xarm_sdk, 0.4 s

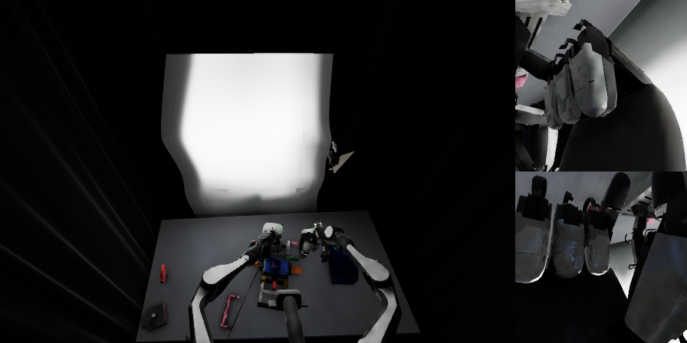R 492 -159 63, -40 74 -54, -78 4 63, 23, tips 30 100 75, 33 50 79, 25 75 10, 40 75 -2, 55 74 -17. L 554 -60 43, -18 -69 -70, 98 -13 -11, 7, tips 36 -89 66, 34 -55 68, 16 -73 11, 31 -72 -3, 44 -72 -18. Camera -56 55 1193, 70 -2 -71, -4 -100 -2
right.set_servo_cartesian([491.9, -158.8, 63.4, 130.4, 34.2, -126.3])
right.set_gripper_position(204)
right.move_thumb(30.3, 100.1, 74.8)
right.move_index(32.9, 50.4, 79.2)
right.move_middle(24.8, 74.8, 9.9)
right.move_ring(40.1, 74.7, -1.6)
right.move_little(55.1, 74.2, -17.5)
left.set_servo_cartesian([554.0, -60.2, 42.8, -170.7, 44.9, 88.8])
left.set_gripper_position(63)
left.move_thumb(35.7, -89.5, 66.1)
left.move_index(34.3, -54.7, 67.9)
left.move_middle(16.2, -72.7, 10.9)
left.move_ring(30.5, -72.4, -3.5)
left.move_little(43.9, -71.9, -17.8)

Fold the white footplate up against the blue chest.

right.set_servo_cartesian([542.6, -170.3, 70.0, 139.4, 37.4, -126.2])
right.set_gripper_position(276)
right.move_thumb(30.3, 100.6, 74.9)
right.move_index(32.9, 49.9, 79.4)
left.set_servo_cartesian([555.2, -57.7, 42.7, -170.5, 45.3, 89.4])
left.set_gripper_position(0)
left.move_thumb(35.6, -89.7, 66.2)
left.move_index(34.3, -53.9, 68.2)
